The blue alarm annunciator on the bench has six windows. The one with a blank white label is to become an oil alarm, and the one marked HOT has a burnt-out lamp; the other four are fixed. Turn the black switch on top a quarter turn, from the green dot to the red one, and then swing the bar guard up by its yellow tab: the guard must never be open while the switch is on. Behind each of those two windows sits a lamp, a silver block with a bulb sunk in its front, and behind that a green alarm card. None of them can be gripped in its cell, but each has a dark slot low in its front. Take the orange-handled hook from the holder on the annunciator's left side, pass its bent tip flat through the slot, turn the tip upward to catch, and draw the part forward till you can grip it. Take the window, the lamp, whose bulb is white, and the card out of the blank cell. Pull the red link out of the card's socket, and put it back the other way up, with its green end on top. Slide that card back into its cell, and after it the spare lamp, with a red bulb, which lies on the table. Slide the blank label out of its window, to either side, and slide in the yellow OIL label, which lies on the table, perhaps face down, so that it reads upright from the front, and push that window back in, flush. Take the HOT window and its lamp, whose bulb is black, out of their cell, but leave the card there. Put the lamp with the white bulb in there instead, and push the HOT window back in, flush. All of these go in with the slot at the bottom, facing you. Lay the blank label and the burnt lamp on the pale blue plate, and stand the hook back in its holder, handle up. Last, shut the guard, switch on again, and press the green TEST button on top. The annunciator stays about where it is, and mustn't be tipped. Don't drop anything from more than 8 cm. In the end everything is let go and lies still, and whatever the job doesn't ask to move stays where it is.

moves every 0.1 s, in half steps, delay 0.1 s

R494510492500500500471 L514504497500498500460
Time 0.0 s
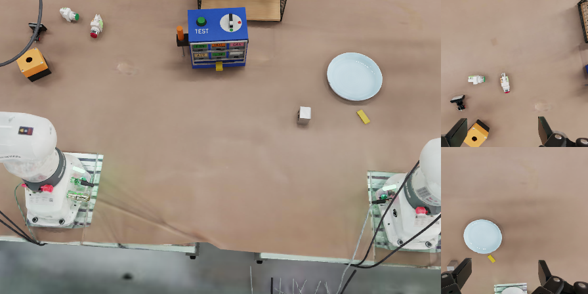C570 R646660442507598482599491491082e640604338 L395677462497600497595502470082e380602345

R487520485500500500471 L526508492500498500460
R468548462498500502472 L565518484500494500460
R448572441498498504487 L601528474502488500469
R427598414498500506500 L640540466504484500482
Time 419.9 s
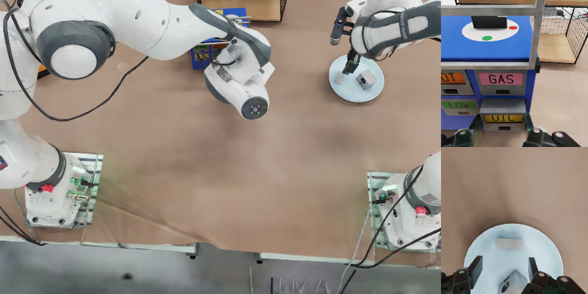C570 R601747408500600500533500594059e632601328 L512750416490560579599500512050e431628353

L508522502
L506520502496502498490
L506518502500502500490
L504516504
L504514504504502500490
L502512504504504500490
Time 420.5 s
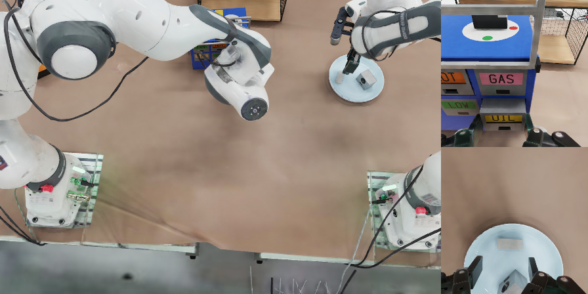C570 R601747408500600500533500594059e632601328 L512750416491560580599500512050e432629353

L500508506506504500490
L500506506506502502490
L498504506506502502490
L498502506506502502490
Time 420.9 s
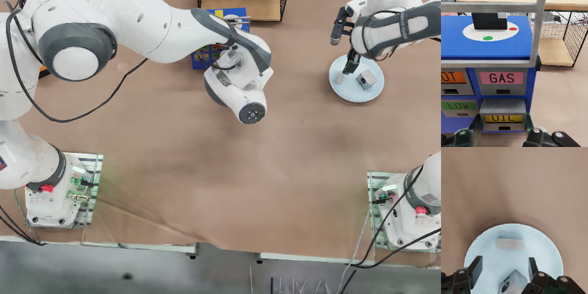C570 R601747408500600500533500594059e632601328 L512750416492557582599499510050e432629352

L498500506
L498500504
L498500504
L498500504
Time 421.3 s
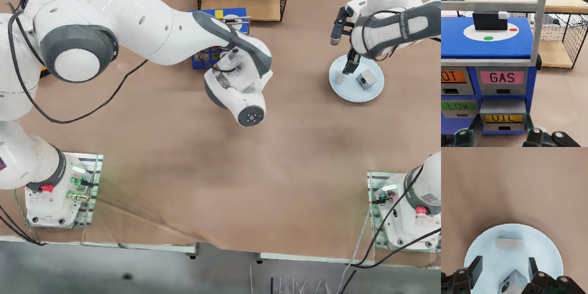C570 R601747408500600500533500594059e632601328 L512751416492555583599499510050e433629352

L498500504
L498500504
hold
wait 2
L500500500500500502519
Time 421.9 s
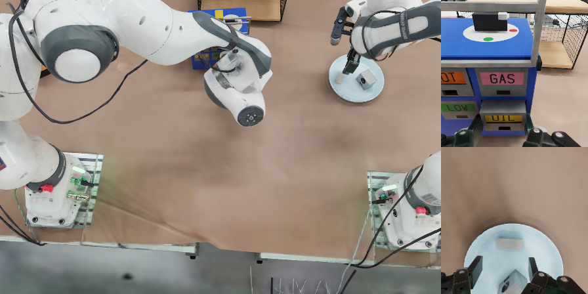C570 R601747408500600500533500594059e632601328 L512751417493554584600499510050e433629352

L500500500500500502519
L500500500500500502519
L500506494498500502511
L499514486
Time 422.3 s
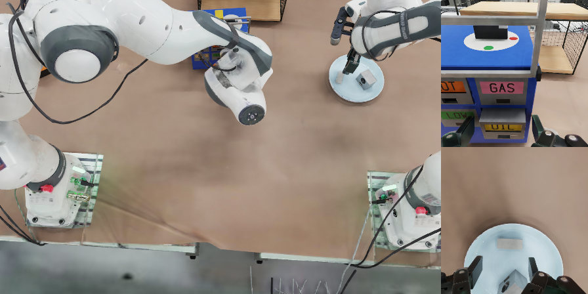C570 R601747408500600500533500594059e632601328 L512749419492553585599499510069e433629352

L499516484
L497516486
L495516490
L494516494
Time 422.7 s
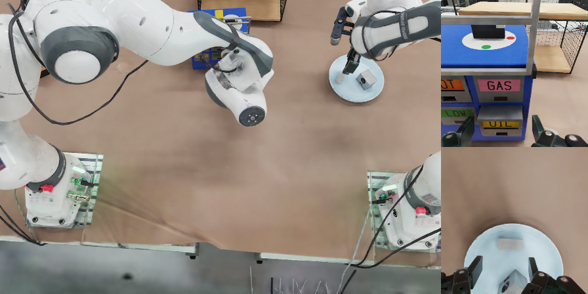C570 R601747408500600500533500594059e632601328 L513749417493553585600499509069e433629351

L494514496
L496512498
L498508498
L498504500
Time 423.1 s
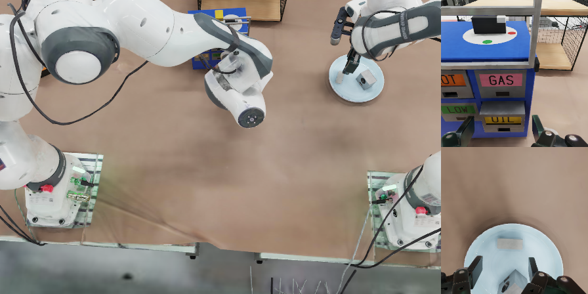C570 R601747408500600500533500594059e632601328 L512750417492553584600500509069e433629351

L500502494
L501502490
L505502476
L506502464
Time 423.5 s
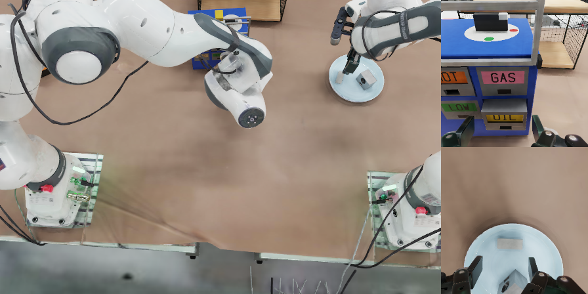C570 R601747408500600500533500594059e632601328 L512751416491554584600500510069e433630351

L507502455
L505500456
L500494470498500498500
L497488482494498498500
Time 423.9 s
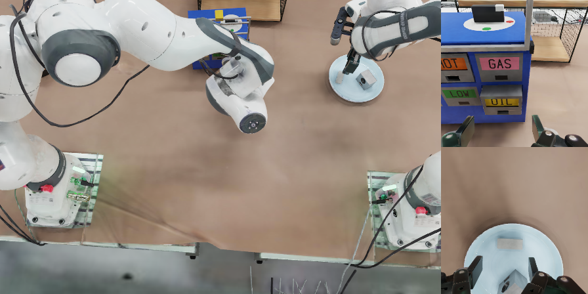C570 R601747408500600500533500594059e632601328 L513752411492555583600501509069e434630350

L494482494488498497460
L494474500482500497460
L496470504482500497460
L496466506484502497463
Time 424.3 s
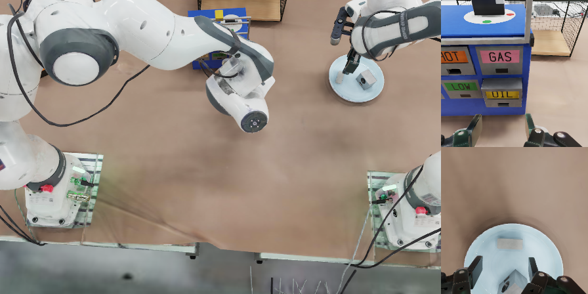C570 R601747408500600500533500594059e632601328 L513752410492560580600501510046e433629350

L494470504490502497477
L494478500494502496490
L492484498
L492488498
